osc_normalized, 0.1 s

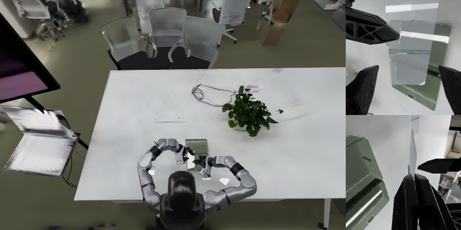R 240 -86 172, 20 77 -61, 13 59 79, 1. L 272 -52 174, -12 -60 -79, -4 80 -60, 66. Camera -89 29 1192, 55 1 -83, 0 -100 -2

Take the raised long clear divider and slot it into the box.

[0.000, 0.000, 0.000, 0.000, 0.003, -0.003, 1.00, 0.000, -0.001, -0.003, 0.000, 0.000, 0.000, -0.64]
